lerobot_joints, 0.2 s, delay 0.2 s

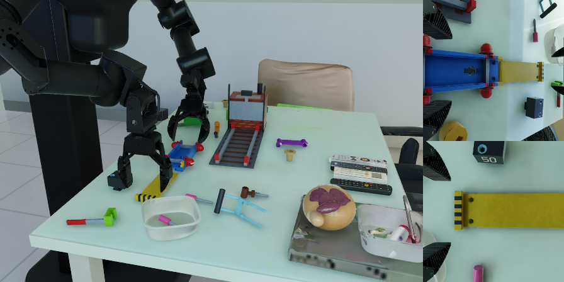R joints 0 -56 52 -127 44 57 66, 215 -265 47, 0 -4 -100, 100 3 0, 90. L joints -6 58 -59 -110 8 11 -28, 205 79 48, 2 -70 -71, -100 -4 0, 90. Camera 648 -1114 556, -26 89 -37, 96 28 0
{"right_j1.pos": 0.5, "right_j2.pos": -56.2, "right_j3.pos": 52.4, "right_j4.pos": -126.6, "right_j5.pos": 43.7, "right_j6.pos": 57.4, "right_j7.pos": 65.8, "right_grip.pos": 85, "left_j1.pos": -6.1, "left_j2.pos": 57.8, "left_j3.pos": -59.3, "left_j4.pos": -110.1, "left_j5.pos": 8.1, "left_j6.pos": 10.6, "left_j7.pos": -28.0, "left_grip.pos": 85}

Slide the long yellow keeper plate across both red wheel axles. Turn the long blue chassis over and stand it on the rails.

{"right_j1.pos": 0.7, "right_j2.pos": -53.9, "right_j3.pos": 52.6, "right_j4.pos": -121.6, "right_j5.pos": 42.5, "right_j6.pos": 54.7, "right_j7.pos": 62.8, "right_grip.pos": 85, "left_j1.pos": -6.8, "left_j2.pos": 53.3, "left_j3.pos": -60.7, "left_j4.pos": -106.5, "left_j5.pos": 6.3, "left_j6.pos": 10.9, "left_j7.pos": -27.8, "left_grip.pos": 86}
